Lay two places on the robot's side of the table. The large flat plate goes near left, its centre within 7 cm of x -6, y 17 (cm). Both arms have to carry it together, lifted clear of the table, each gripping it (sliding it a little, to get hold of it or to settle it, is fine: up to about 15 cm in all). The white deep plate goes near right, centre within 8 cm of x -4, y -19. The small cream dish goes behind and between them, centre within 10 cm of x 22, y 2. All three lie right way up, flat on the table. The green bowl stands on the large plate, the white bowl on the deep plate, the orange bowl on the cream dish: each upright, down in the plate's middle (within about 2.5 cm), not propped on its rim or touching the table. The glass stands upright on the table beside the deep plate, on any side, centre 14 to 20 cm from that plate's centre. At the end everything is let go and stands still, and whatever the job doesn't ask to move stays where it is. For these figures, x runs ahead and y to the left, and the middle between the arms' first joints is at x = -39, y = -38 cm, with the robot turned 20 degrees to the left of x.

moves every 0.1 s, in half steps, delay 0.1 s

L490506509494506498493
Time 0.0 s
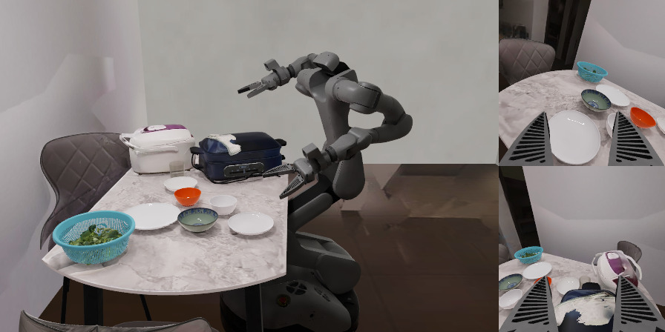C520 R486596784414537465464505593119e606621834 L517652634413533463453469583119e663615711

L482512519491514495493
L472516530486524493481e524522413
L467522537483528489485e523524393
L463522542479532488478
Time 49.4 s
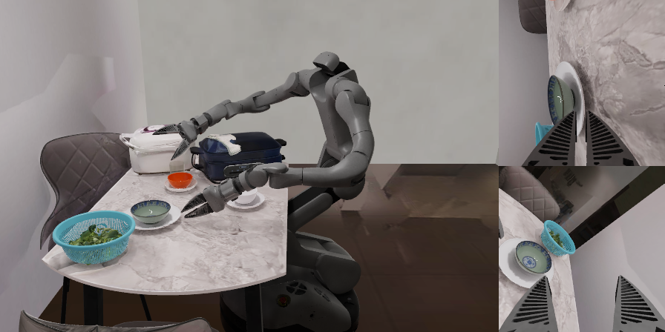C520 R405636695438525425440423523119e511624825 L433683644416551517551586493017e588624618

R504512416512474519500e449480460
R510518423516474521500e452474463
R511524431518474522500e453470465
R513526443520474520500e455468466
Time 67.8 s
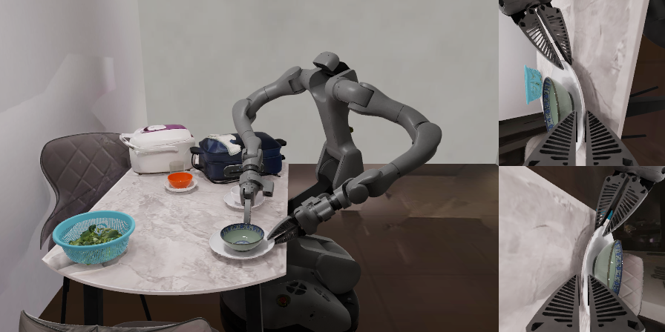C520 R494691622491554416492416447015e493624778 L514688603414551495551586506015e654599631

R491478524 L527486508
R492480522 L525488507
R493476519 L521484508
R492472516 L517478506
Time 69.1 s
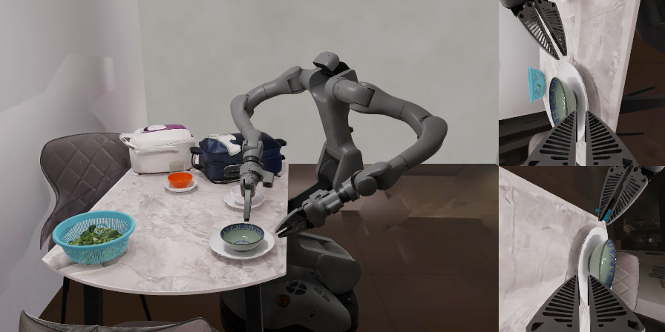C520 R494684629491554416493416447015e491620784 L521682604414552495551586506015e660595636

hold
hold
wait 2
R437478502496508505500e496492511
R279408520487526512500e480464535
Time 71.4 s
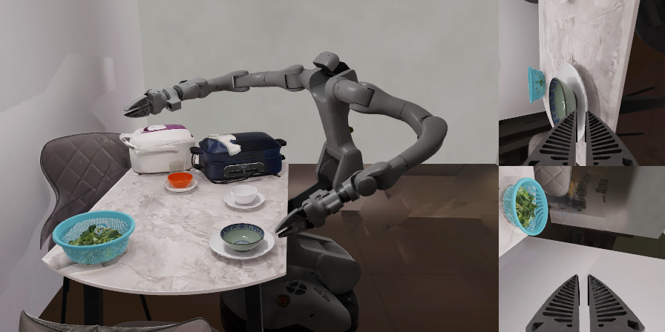C520 R376594677437512423503402482015e484595808 L521682604415552496551586506015e660595636

hold
L491496512
L482492525500502500500
L469486537498504499500
L462482545499504497500
L455478552498506499500
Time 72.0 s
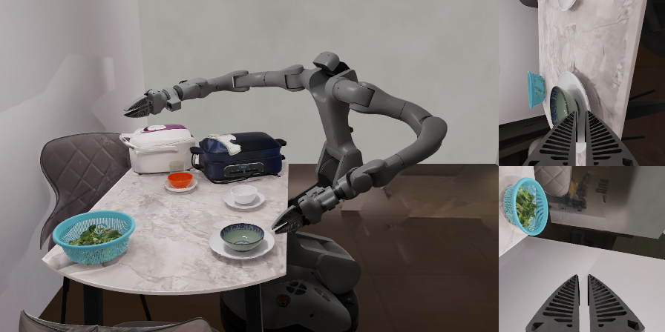C520 R376594677437512423503402481015e484595808 L517681611415553498553585505015e660596636

L455478552500506500500
L455480552498506499500
L454480553499506497500
L453482553499506497500
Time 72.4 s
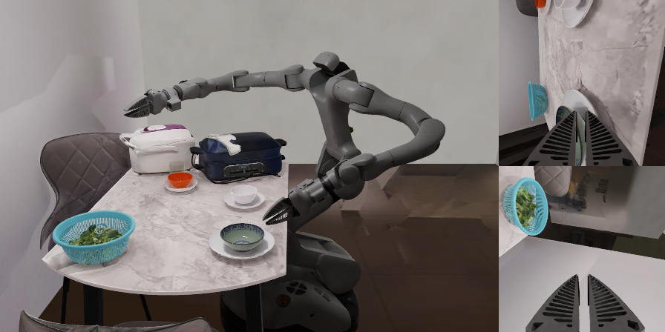C520 R376594677437512423503402481015e484595808 L509679622416555501555584502015e657597633

L453480553500506500500
L453480553500506500500
L453482553498506499500
L453482553498506499500
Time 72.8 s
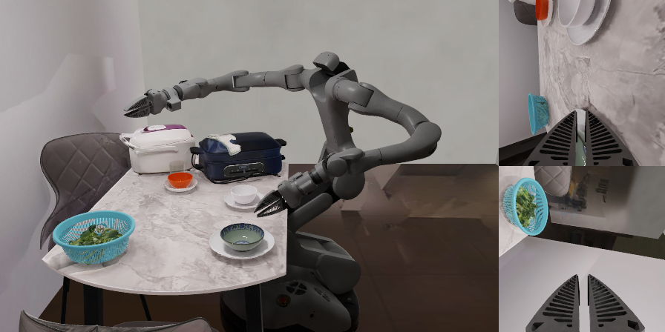C520 R376594677437512423503402481015e484595808 L501677634418556505556583499015e652599629

L453482553498508499500
L451482552498508499500
L451482552498508499500
L451482552498506499500e434494458
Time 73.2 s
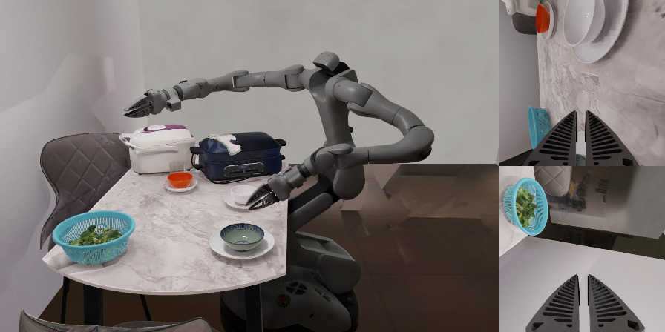C520 R376594677437512423503402481015e484595808 L494675646419558510558581496015e643601623

L449482551498506499500e428492458
L451482550496508499500
L448480549496508499500
L446480548498508499500
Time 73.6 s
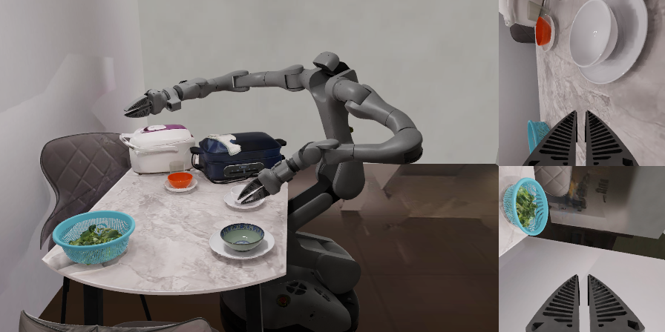C520 R376595677437512423503402481015e484596808 L486675658422561514560579493015e630602616

L443474543496508500500e430528482
L440470540495506502500e436550493
L433464543498506506500
L433466543498506506500
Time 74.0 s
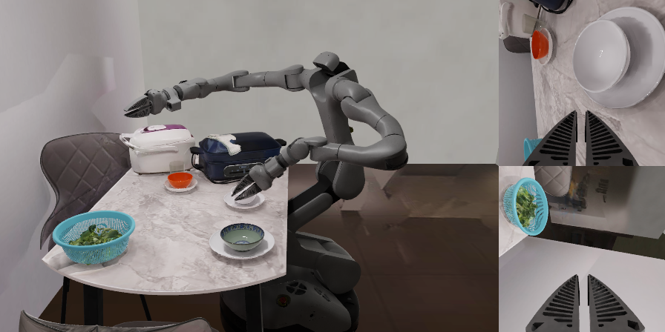C520 R376595677437512423503402481015e484596808 L480676671426564519563577488015e616607613

L435470542499506504500
L436474545499504502500
L439478548499504502500
L439480550499506502500
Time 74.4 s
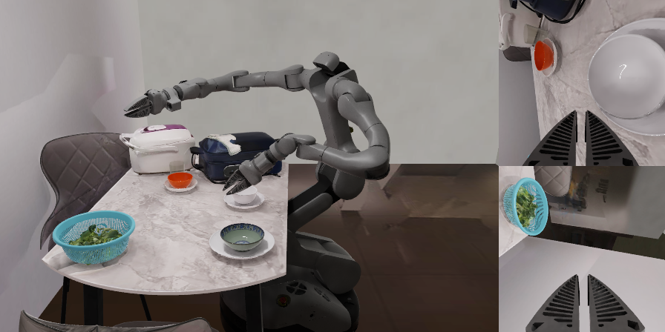C520 R376595677437512423503402481015e484596808 L471675681427565522563576484015e602618615

L443484549499506502500
L444486552499506502500
L446492554500506500500
L446494554500506500500
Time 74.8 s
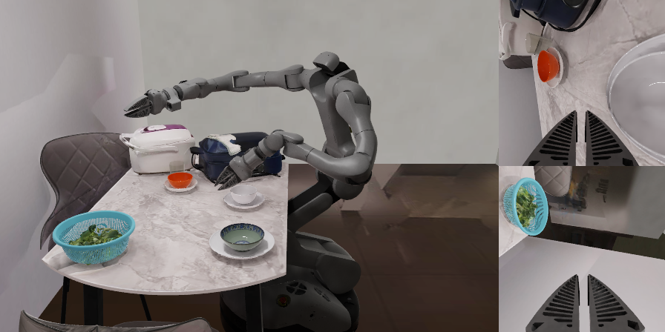C520 R376595677437512423503402481015e484596808 L462675692429566525563575480015e589627620

L448494553500506500500
L450498554501506498500
L450500554501506498500
L448502553500506500500e431498525
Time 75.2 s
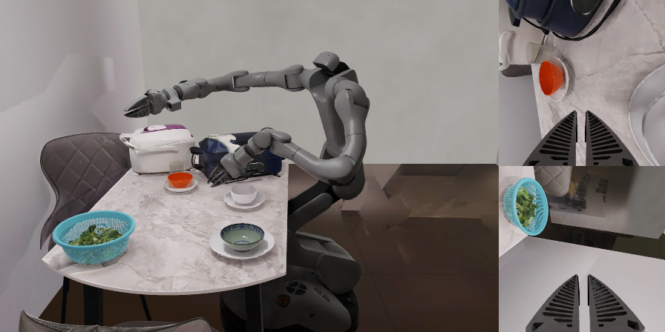C520 R376595677437512423503402481015e484596808 L453677704432568528564573477015e576631626

L450504554500506500500e433492524
L462496527
L467496524502502501500
L470506529
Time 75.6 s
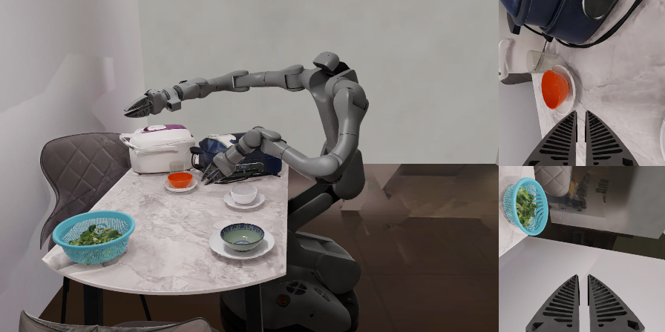C520 R376595677437512423503402481015e484596808 L446679712434568530564573475015e565631630

L470506534500502500500
L480500520e472488507
L482500515500502500500e474484501
L478500507
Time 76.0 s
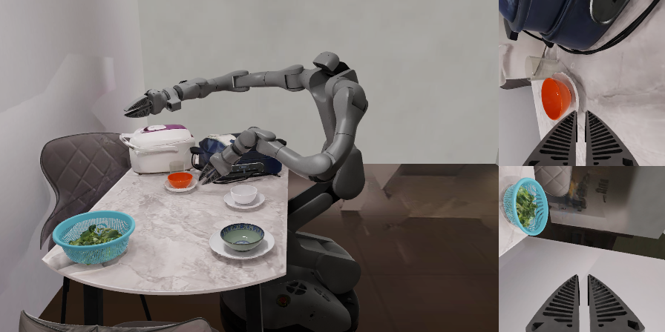C520 R376595677437512423503402481015e484596808 L443681719435569531564572473015e559630634

L479502509
L487502512
L488500508
L487500506500502500500e485488499
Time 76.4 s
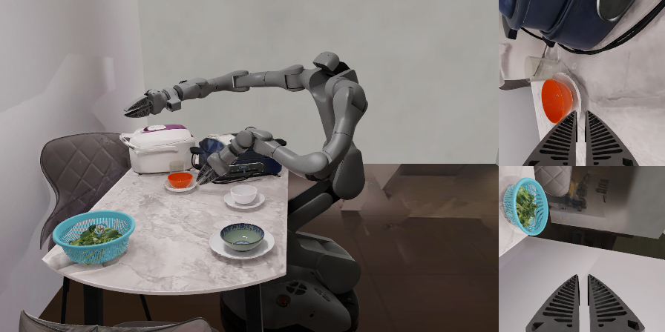C520 R376595677437512423503402481015e484596808 L440682721435569532564572473015e556629635

L487500506e484486498
L486498503
L488500504
L491500501
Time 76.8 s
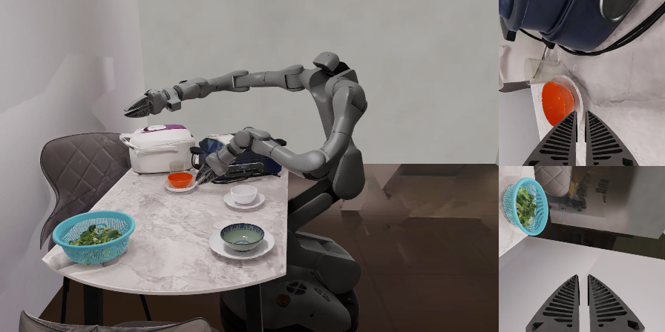C520 R376595677437512423503402481015e484596808 L439682722436570532564572472015e554628635

L494498498
L496498499
L496498499
L496498499
L495498496
L497498497
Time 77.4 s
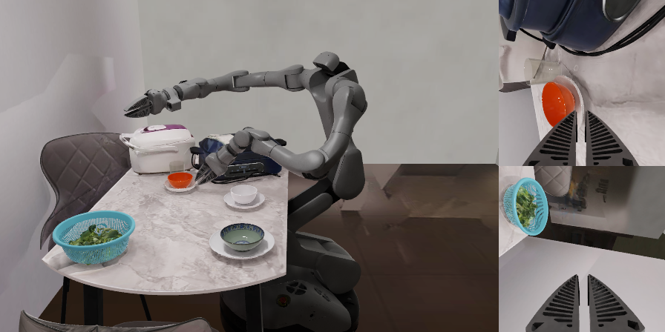C520 R376595677437512423503402481015e484596808 L438682723436569532564572472015e554628636

hold
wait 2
L492508504
L485516505
L481522512
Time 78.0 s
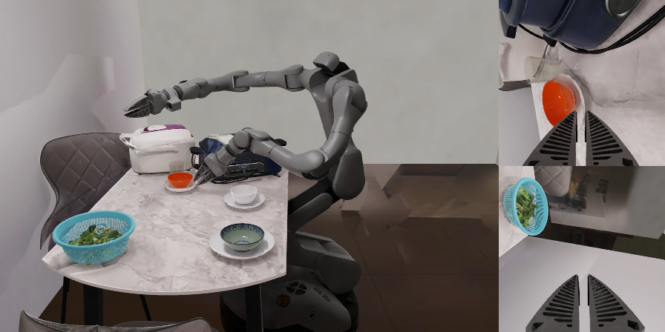C520 R376595677437512423503402481015e484596808 L437683722435569532564572473015e553628636

L479524516
L479524516
L480524514
L487516512
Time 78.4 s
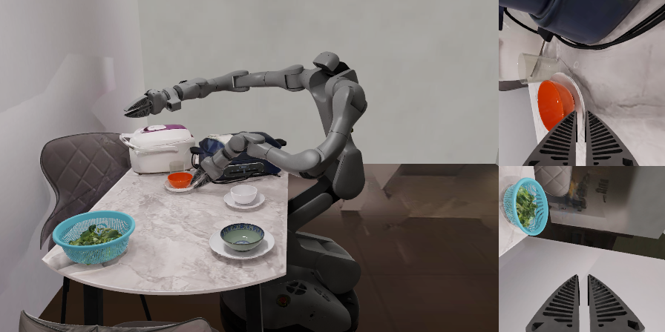C520 R376595677437512423503402481015e484596808 L432688724435569532564572473015e550628639

L492510510
L497504507500502500485
L500502504500502500485
L500500504500500500495
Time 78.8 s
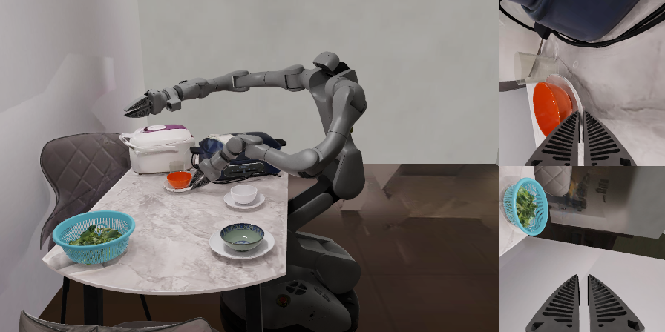C520 R376595677437512423503402481015e484596808 L431690725435569532564572473005e549628641

L503502503500500500495
L503502503500500500495
hold
L501494498
L501486496
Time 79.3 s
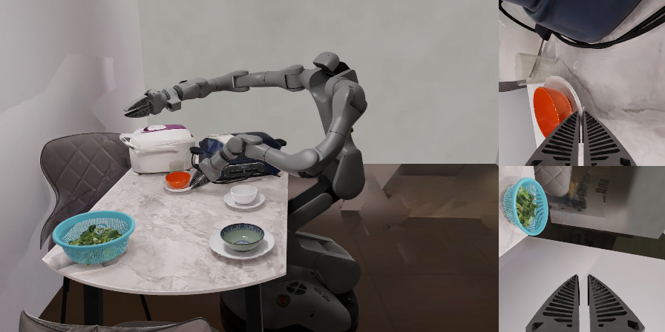C520 R376595677437512423503402481015e484596808 L431690726435569532564572473005e549628641

L499470491
L496456488
L496458488
L498464489
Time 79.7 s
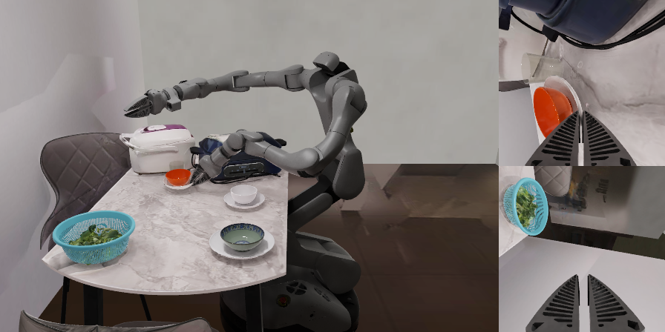C520 R376595677437512423503402481015e484596808 L431685724436570532564572473005e549627640

L496478492
L495488496
L496496499
L498496499
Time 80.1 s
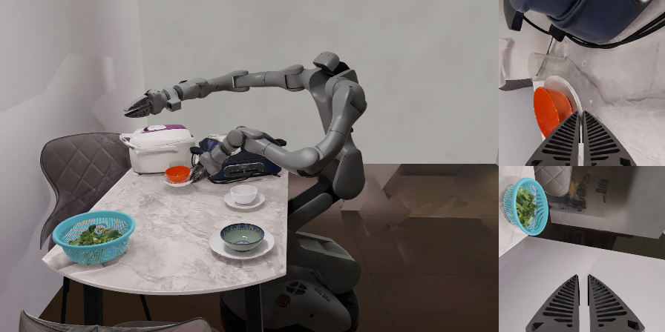C520 R376595677437512423503402481015e484596808 L431681723436569532564572473005e549626638

L498496499
L498496499
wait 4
L501500485
L505500470500496500496
L509500452500492500496
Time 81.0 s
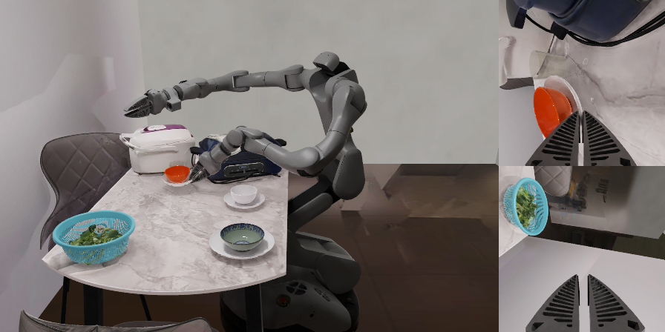C520 R376595677437512423503402481015e484596808 L431681721435569532564572474005e550626637

L512504440500488500496
L513506430498486499496
L516506429498486499496
L514504428500486500496
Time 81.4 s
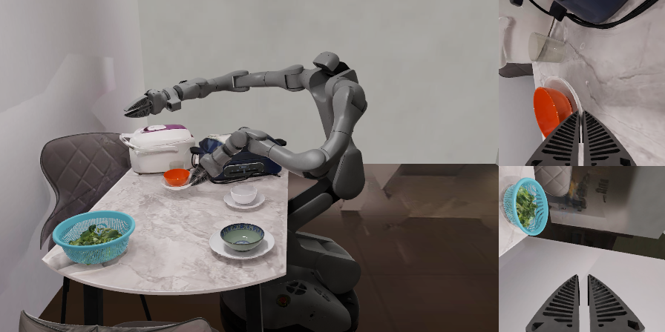C520 R376595677437512423503402481015e484596808 L432680710433569527566572479005e555626633

L514506428500484500496
L513508430498484499496
L513508430498484499496e524492477
L514508428498482499496e524492477
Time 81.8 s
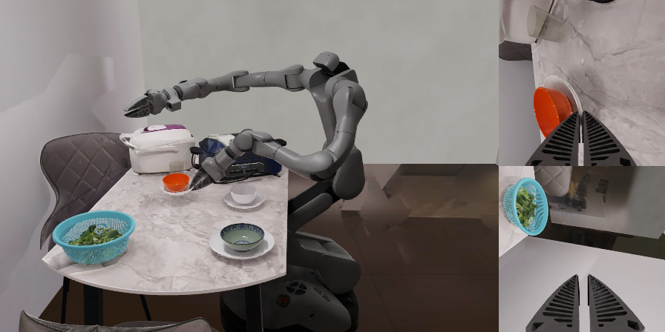C520 R376595677437512423503402481016e484596808 L434680696430569519568572486005e561626629

L512506428500482500496
L512504428500482500496
L511508430500482500496
L513508430498482499496
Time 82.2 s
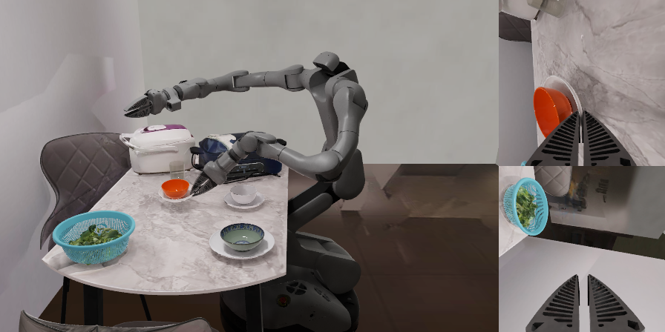C520 R376595677437512423503402481016e484596808 L436680682428569510569572495005e565625625

L511508430498482499496
L511508430500482500496
L511510430500484500496
L511512430498484499496
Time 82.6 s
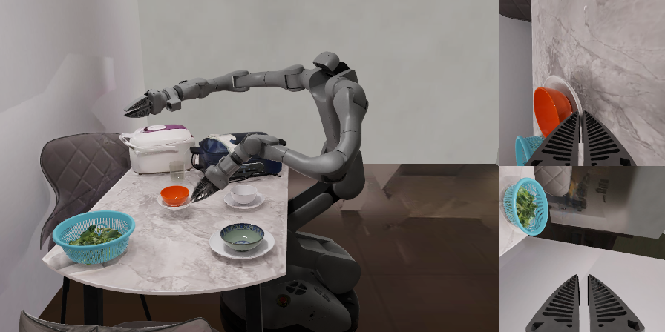C520 R376595677437512423503402481016e484596808 L437681668428569501569572504005e569625623

L511514431498484499496
L509514431500484500496
L507514436500486500496
L508516456498492499496
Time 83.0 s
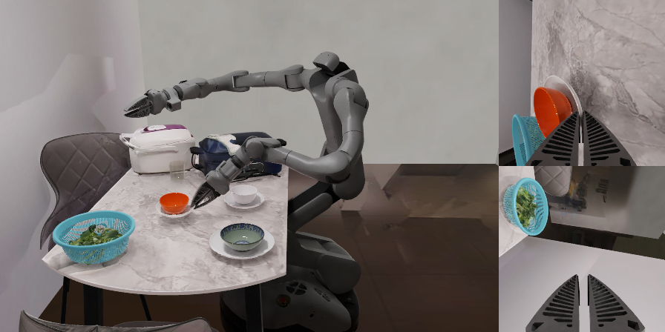C520 R376595677437512423503402481016e484596808 L438683655428569494568572511005e573625621

L506516466498494499496
L504516467
L503514469500494500496
L505514476
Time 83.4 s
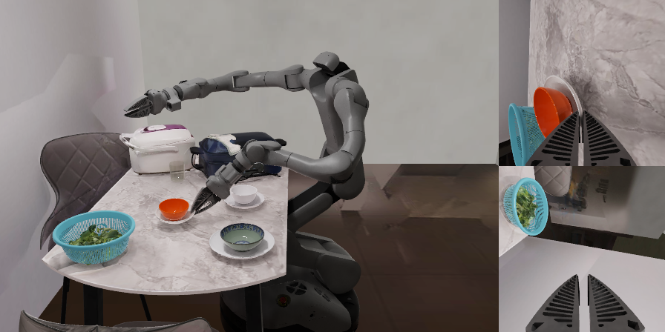C520 R376595677437512423503402481016e484596808 L439685648429569490568572514005e575625621

L504510482
L502512488498498499496
L500514494
L500512496
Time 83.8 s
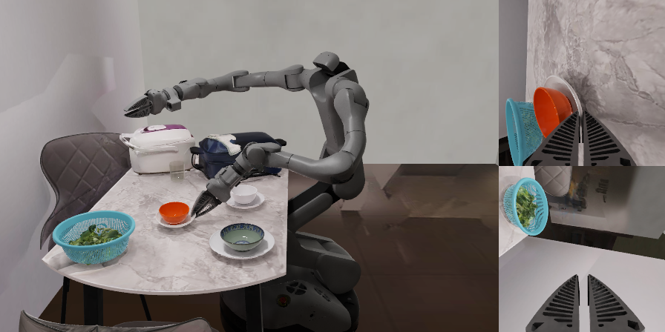C520 R376595677437512423503402481016e484596808 L439687645429570489568572515005e576625620

L500510494
L501514496500498500496
L501512496
L501508498500500500514
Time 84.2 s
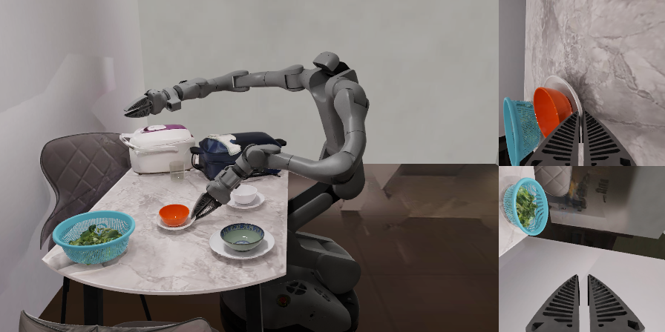C520 R376595677437512423503402481016e484596808 L439689644429570488568572516005e576625621

L501504498500500500514
L500504500500500500512
L502506501
L502506501
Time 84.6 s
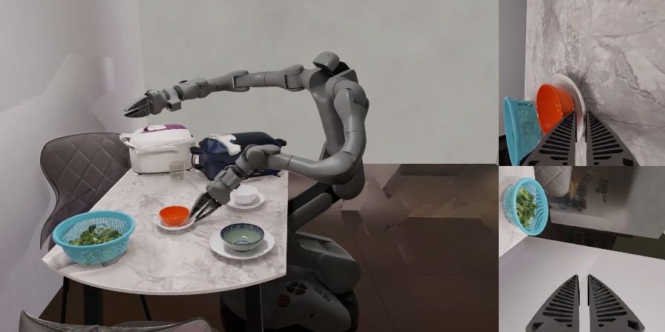C520 R376595677437512423503402481016e484596808 L439689644429569488567572516017e576625621

L502506501
L502504501
hold
hold
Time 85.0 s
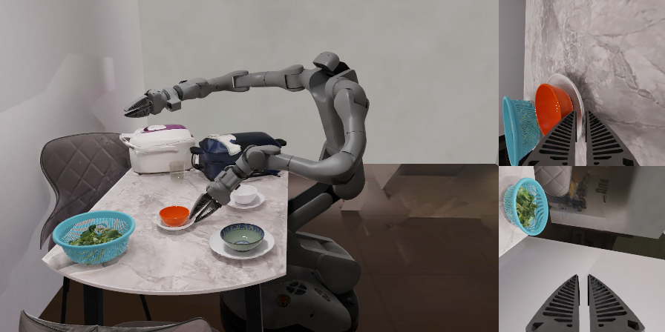C520 R376595677437512423503402481016e484596808 L439689644429569488568572516017e576626621

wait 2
L509490503
L519478505
L519466518496506500500
L514460531489512500500
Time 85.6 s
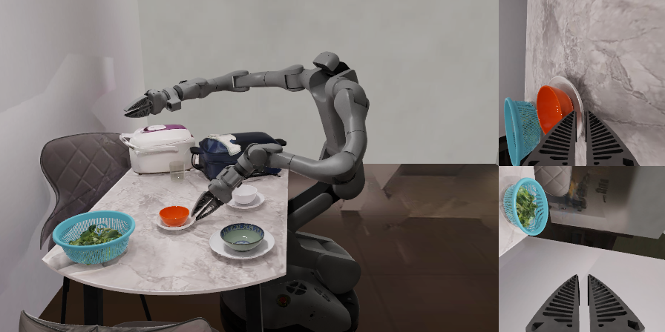C520 R376595677437512423503402481016e484596808 L442687646429569489568572515017e577625620

L501464548485518501500
L488464555485520501500
L481468561483524500500
L476468566482526502500
